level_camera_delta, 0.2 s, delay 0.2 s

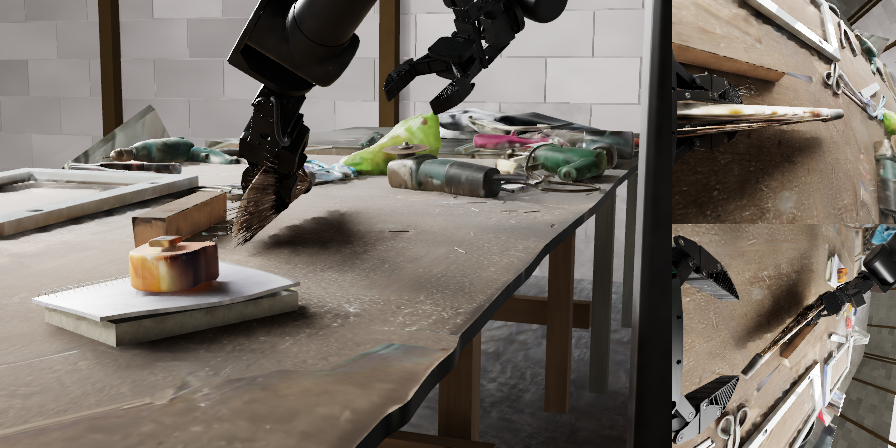R 117 68 1699, -67 57 -48, -67 -17 72, 101. L -98 192 1436, -12 69 71, 94 32 -15, 19. Camera 243, 0 16 99, 100 0 0

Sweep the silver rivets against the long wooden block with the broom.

R500500500500500500499 L539496488498495467481
